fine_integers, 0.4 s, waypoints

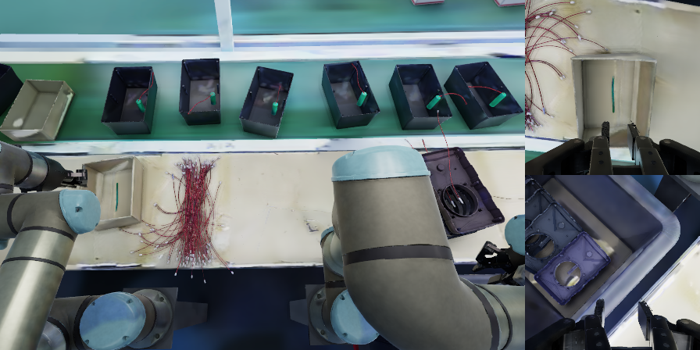R 89 -643 168, -14 10 -99, 72 69 -3, 39. L 332 432 227, 26 4 -97, -14 99 0, 22. Camera 21 -46 929, 43 -2 -90, -2 -100 2
8880,-64275,16827,-11751,-27347,-516,3891,33233,43205,22747,-2036,28719,291,2219

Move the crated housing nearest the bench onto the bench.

-3173,-67055,11827,-17067,-23603,-1441,3924,33199,43297,22667,-2072,28728,192,2163
